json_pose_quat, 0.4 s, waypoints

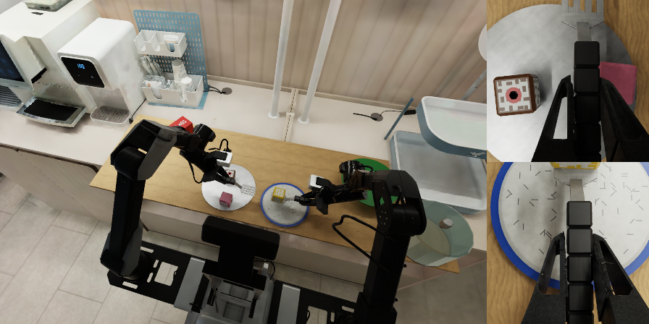R 350 -138 104, -3 76 -65, 100 4 0, 16. L 339 139 141, 2 -61 -79, -100 -3 -1, 16. Camera -95 -41 904, 56 15 -82, 26 -97 0
{"right": {"position": [0.350, -0.138, 0.104], "rotation": [0.302, -0.630, -0.655, -0.289], "gripper": 0.016}, "left": {"position": [0.339, 0.139, 0.141], "rotation": [0.224, 0.678, -0.660, 0.234], "gripper": 0.016}}

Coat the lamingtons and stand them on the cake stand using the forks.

{"right": {"position": [0.343, -0.170, 0.088], "rotation": [0.287, -0.645, -0.654, -0.273], "gripper": 0.000}, "left": {"position": [0.333, 0.086, 0.121], "rotation": [0.224, 0.668, -0.672, 0.228], "gripper": 0.000}}
